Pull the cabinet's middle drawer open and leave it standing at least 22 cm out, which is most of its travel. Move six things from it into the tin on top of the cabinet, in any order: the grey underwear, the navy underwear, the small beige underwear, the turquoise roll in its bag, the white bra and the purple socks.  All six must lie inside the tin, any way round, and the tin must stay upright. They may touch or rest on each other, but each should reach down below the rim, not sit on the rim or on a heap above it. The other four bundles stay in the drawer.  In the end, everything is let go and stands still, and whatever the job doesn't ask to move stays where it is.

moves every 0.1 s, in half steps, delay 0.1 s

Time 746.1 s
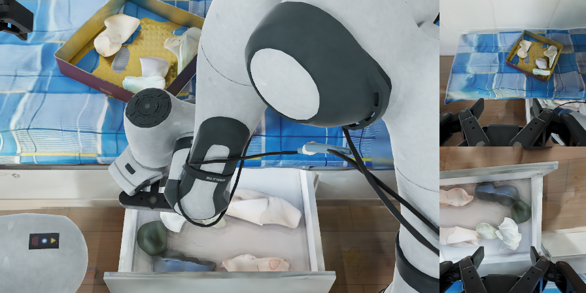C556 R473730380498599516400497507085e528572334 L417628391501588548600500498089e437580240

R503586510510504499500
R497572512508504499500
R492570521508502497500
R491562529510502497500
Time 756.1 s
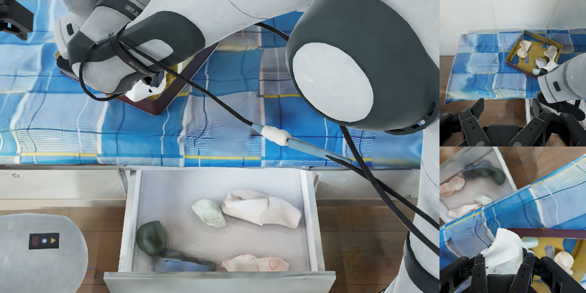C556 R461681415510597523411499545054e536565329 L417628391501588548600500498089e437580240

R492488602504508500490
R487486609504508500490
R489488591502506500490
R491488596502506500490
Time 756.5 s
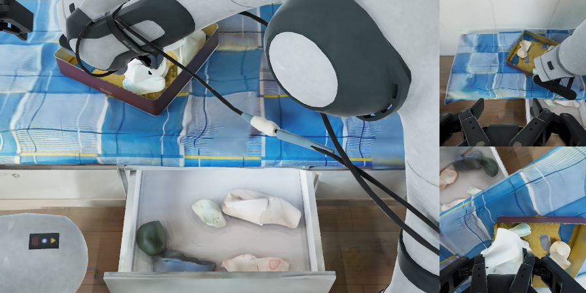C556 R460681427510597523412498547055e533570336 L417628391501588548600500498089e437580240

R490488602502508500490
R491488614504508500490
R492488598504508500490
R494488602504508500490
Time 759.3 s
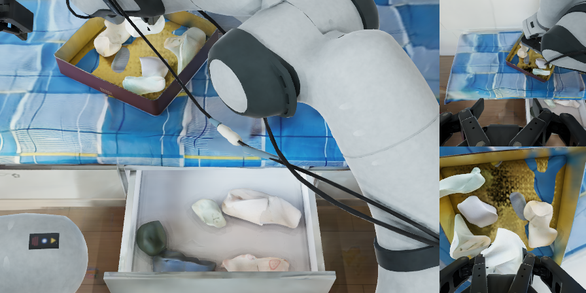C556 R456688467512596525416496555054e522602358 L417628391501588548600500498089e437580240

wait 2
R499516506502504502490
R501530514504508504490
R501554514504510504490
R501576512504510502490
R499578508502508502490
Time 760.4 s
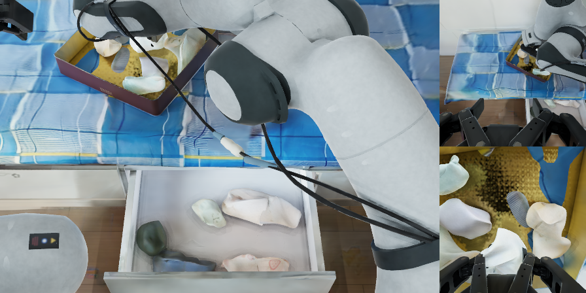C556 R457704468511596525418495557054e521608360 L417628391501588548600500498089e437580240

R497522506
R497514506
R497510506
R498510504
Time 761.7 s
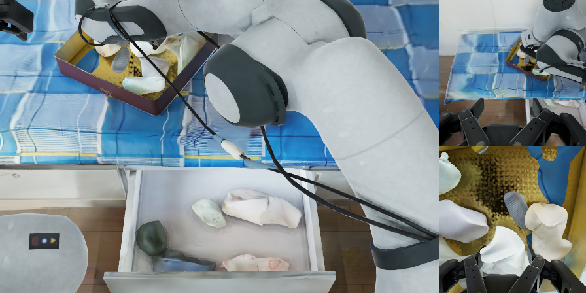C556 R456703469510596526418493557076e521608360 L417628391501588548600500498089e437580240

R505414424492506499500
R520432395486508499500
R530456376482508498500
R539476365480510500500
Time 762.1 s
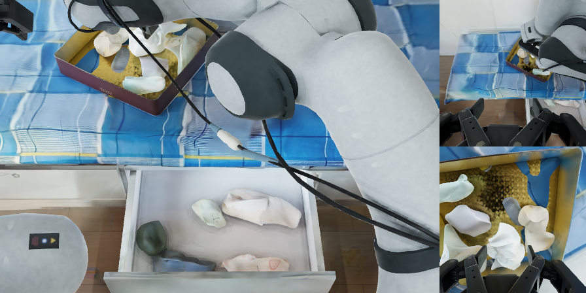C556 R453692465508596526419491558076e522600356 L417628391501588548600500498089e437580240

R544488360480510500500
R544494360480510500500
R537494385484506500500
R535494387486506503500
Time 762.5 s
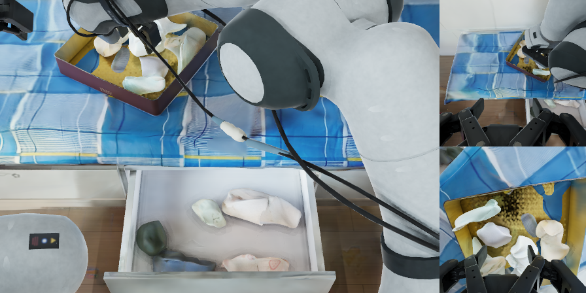C556 R456691450509598517421496562076e525588351 L417628391501588548600500498089e437580240

R533494385487506505500
R534494377485508505500
R531492394489506505500
R531490392489506505500
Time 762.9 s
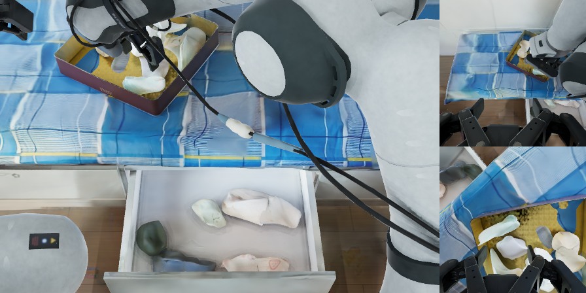C556 R459691437507599511423499564076e529581347 L417628391501588548600500498089e437580240

R533492391487508505500
R534492381485508505500
R530492400490506503500
R530490398489506505500
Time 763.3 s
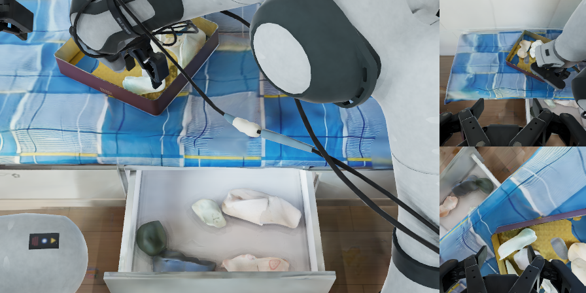C556 R462691425506600504425502566076e532574342 L417628391501588548600500498089e437580240

R533490393489508505500
R533492385487508505500
R532492403489506505500
R532492401489506505500
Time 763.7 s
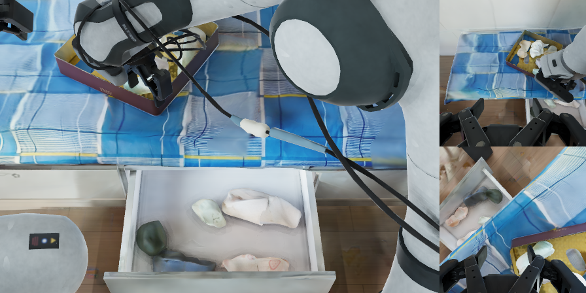C556 R464691412504600498427504568076e536569337 L417628391501588548600500498089e437580240

R534492397489508505500
R535494389487508505500
R531494407492506503500
R534496405492506503500
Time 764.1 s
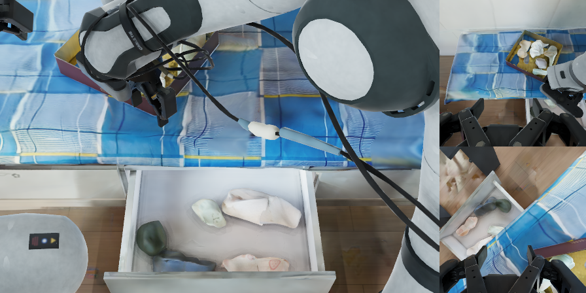C556 R467691400502600491429507570076e539565332 L417628391501588548600500498089e437580240

R536502403491508505500
R539506393489510505500
R537504411492508503500
R541512414492508503495
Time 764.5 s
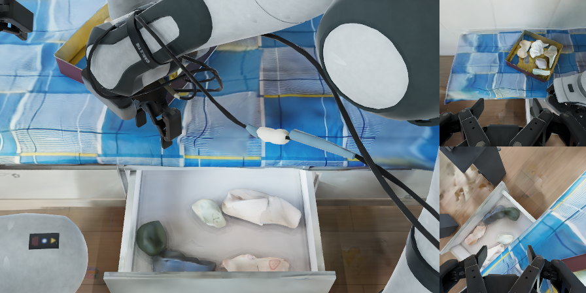C556 R470693388499599486431510572076e543562328 L417628391501588548600500498089e437580240

R543520412492508503495
R545528406492510503500
R540522422494506503500
R541532430494508501500
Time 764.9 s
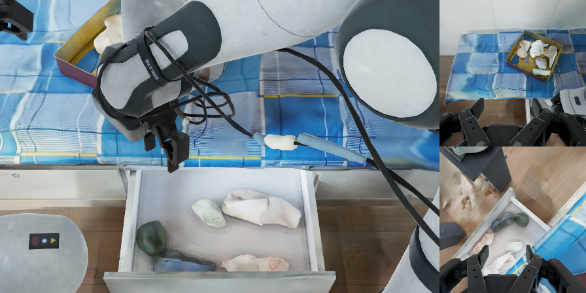C556 R474698376497598480436513575071e545560325 L417628391501588548600500498089e437580240

R543542434494508501500
R547556434494510501500
R540546446496506502500
R538556458498506502500
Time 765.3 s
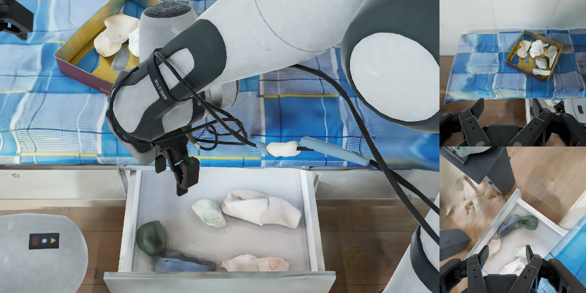C556 R478704369495597477440516578071e545559324 L417628391501588548600500498089e437580240

R537566470498506500500
R539582476498508500500
R530570479e488520539
R530574485498504500500e485526549
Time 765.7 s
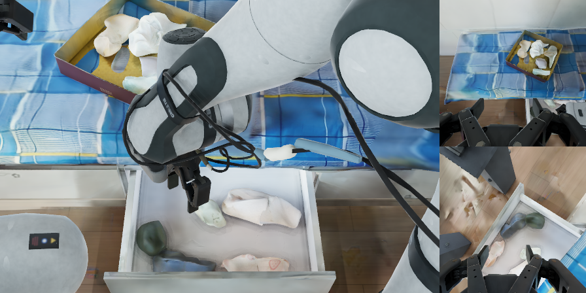C556 R483713366494597477444516581071e544561327 L417628391501588548600500498089e437580240

R527578489498506500500
R531586493498506498500
R525572490
R523576488498504498500
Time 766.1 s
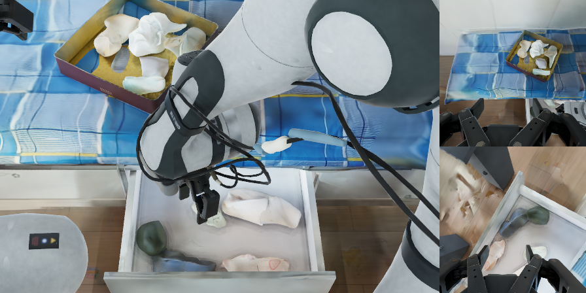C556 R488725366494597476448517584071e540565334 L417628391501588548600500498089e437580240

R521580490498506500500
R523586492496506500500
R519572494
R511568491492502499500
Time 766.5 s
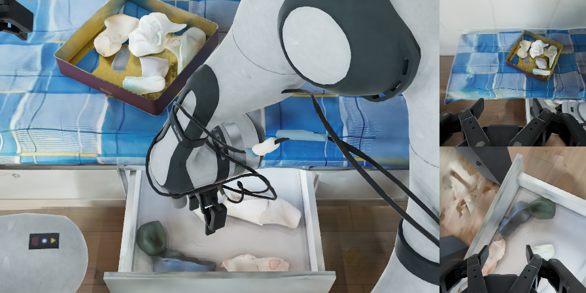C556 R492736365495597476453518586071e537571341 L417628391501588548600500498089e437580240

R503562490490502499500
R497556488490502499500
R497550488490500501500
R497544490492500501500
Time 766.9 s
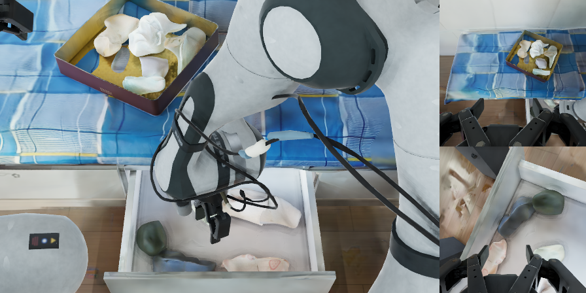C556 R494745364496596473455523587071e534578348 L417628391501588548600500498089e437580240

R497536492494498501500
R495528489494498501500
R493524487492496501500
R493520487492496501500
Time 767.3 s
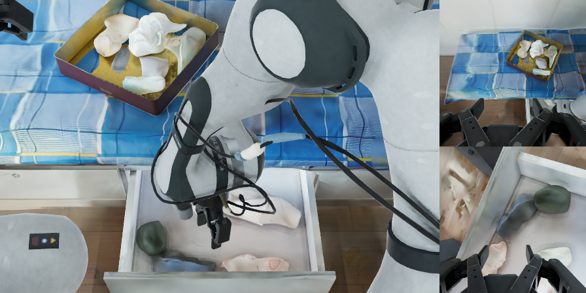C556 R495751364496595470457526586071e532583352 L417628391501588548600500498089e437580240

R493518485490496501500
R496518483488496501500
R496512483490496501500
R496504483490496501500
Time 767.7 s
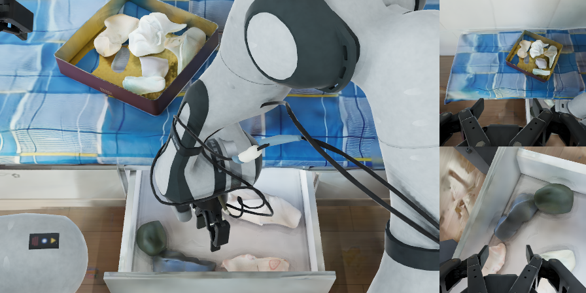C556 R495754363496595468457527586071e531585353 L417628391501588548600500498089e437580240

R495498485492496501500
R495494485492496501500
R498494484492496501500
R498494484492496501500
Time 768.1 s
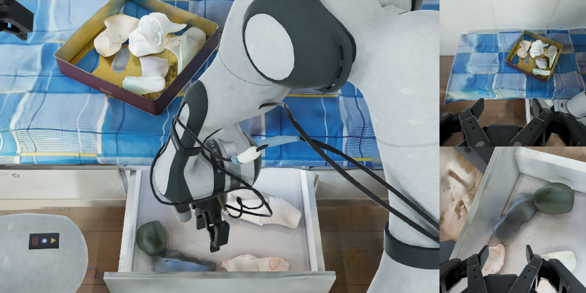C556 R494755363496594467457528586071e531587354 L417628391501588548600500498089e437580240

R497494486494496501500
R497494490
R499496494
R500496498
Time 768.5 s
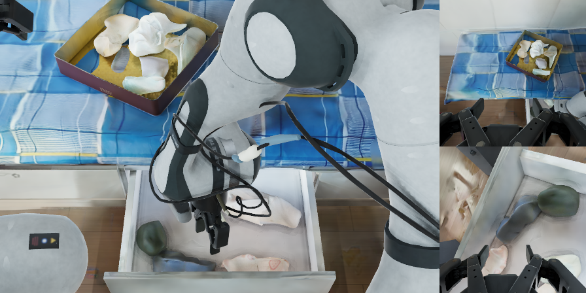C556 R494754362496594465455530584071e532587355 L417628391501588548600500498089e437580240

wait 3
R494500497502506498500
R490502495502512496500
R483506492505520492500
R477512492507528489500
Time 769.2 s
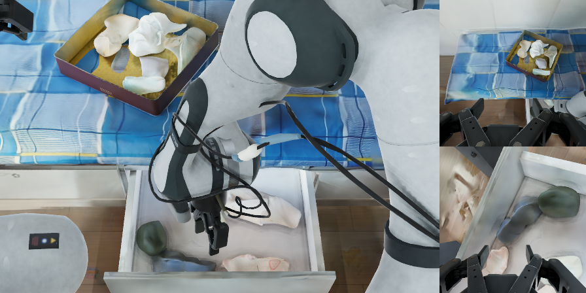C556 R494754361496593464457531585071e531587354 L417628391501588548600500498089e437580240

R473516491509530487500
R471520493512532485500
R474524497514532485500
R476526500516532483500
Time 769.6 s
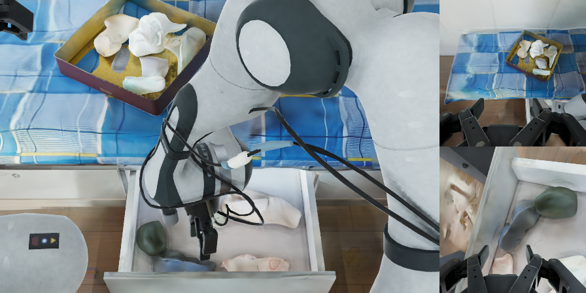C556 R489754358496594465472532591071e528587352 L417628391501588548600500498089e437580240

R478530502516534483500
R478530504516534483500
R478536504516532485500
R479540506516532485500
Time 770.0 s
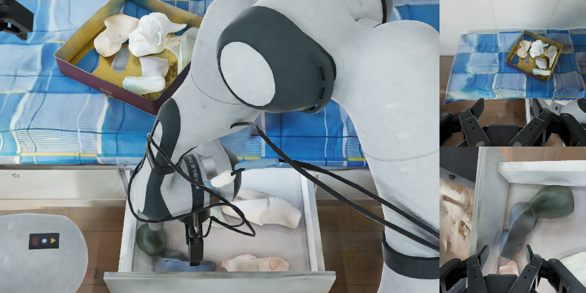C556 R486756356497595469486531594071e523588349 L417628391501588548600500498089e437580240

R487552509513524489500
R493562511511516493500
R499568514511510495500
R502568516509508495500
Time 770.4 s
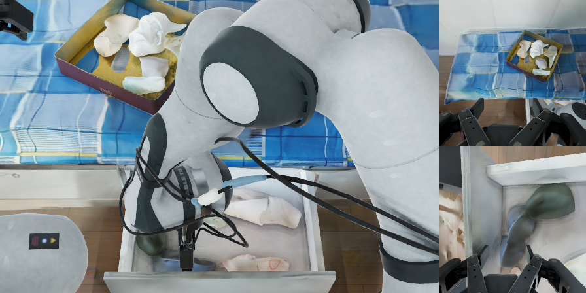C556 R483760355498596471496529596071e518591347 L417628391501588548600500498089e437580240

R502554516508506497500
R500538516508506497500
R500524520510504497500
R502516522512504497500
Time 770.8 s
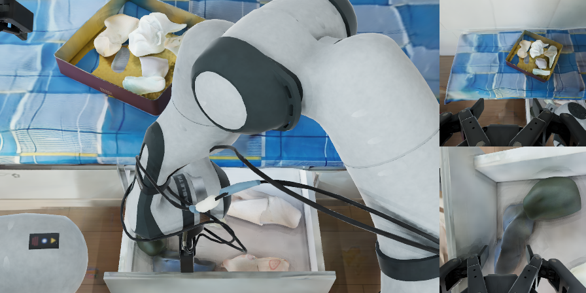C556 R483766355499596471498529596071e516596349 L417628391501588548600500498089e437580240

R505512531518504498500
R509512535522504498500
R512510539524502496500
R518508538524502496500
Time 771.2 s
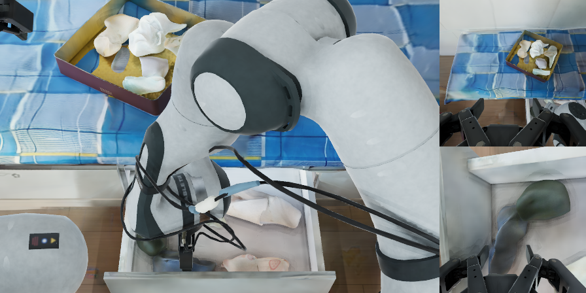C556 R483766358498597475498525597071e516597349 L417628391501588548600500498089e437580240

R520506540527502495500
R522504540529502495500
R520502538526502497500
R519500536524502496500
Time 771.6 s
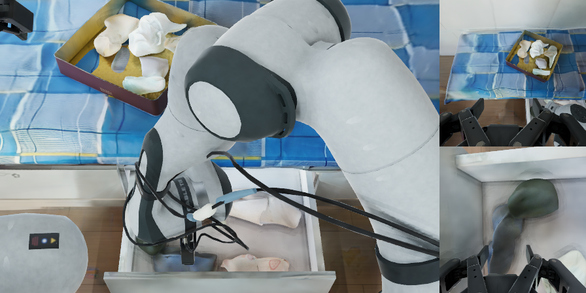C556 R484766363499598483497517598071e514597347 L417628391501588548600500498089e437580240

R519500530519502496500
R518500526514504497500
R510502517512504497500
R505502509512504497500
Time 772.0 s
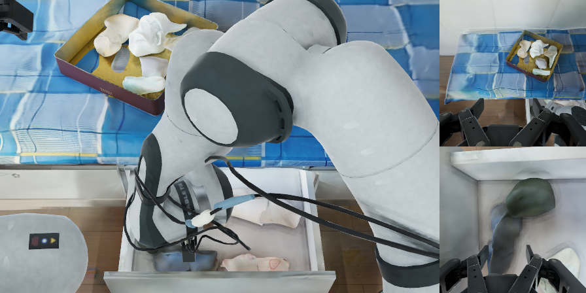C556 R484766365499599486497513599071e513597346 L417628391501588548600500498089e437580240

R502502504512504497500
R502502502512504497500
R498502498512504497508
R496502496510504497508
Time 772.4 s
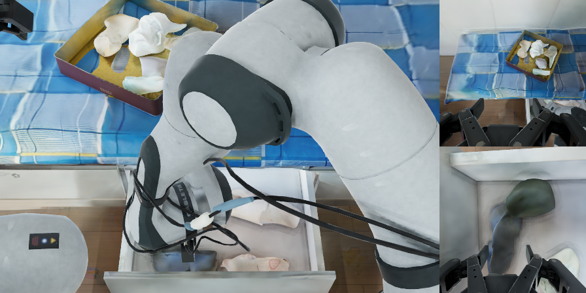C556 R483766364499599487497513599072e513597345 L417628391501588548600500498089e437580240

R495504491510502497506
R496504496510502499500
R500504500510504499500e489504487
R504504504510504499500
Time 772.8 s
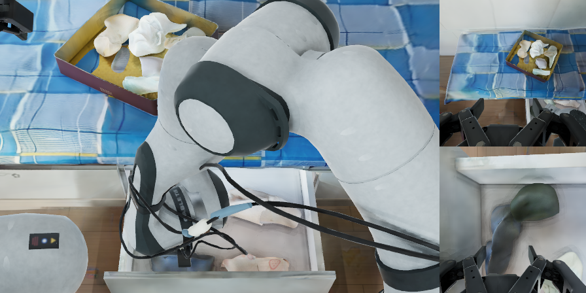C556 R482766362499599488496512599079e511597343 L417628391501588548600500498089e437580240

R505504507508504499500
R506504505508504499500
R506504505508504499500
R506504505508502499500
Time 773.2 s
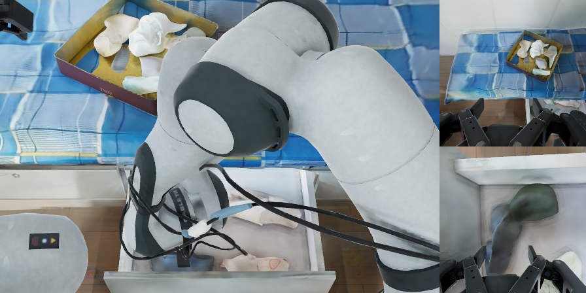C556 R482766363499599489498511599078e511597343 L417628391501588548600500498089e437580240

R506504503506500499500
R506504503
R506504503
R506504503
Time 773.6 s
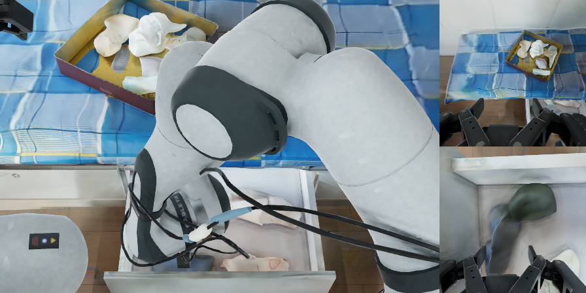C556 R482766363499600492499508600078e511597342 L417628391501588548600500498089e437580240

R506502503
R504502502
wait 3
R496504496496500498500
R491504493492502497500
R483506488488502495500
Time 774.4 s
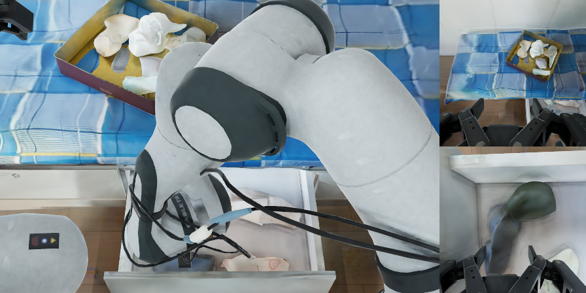C556 R482766363500600492498508600078e510597342 L417628391501588548600500498089e437580240

R477508486484504494500
R474512483482504494500
R468516481482504494500
R472526483486504497500
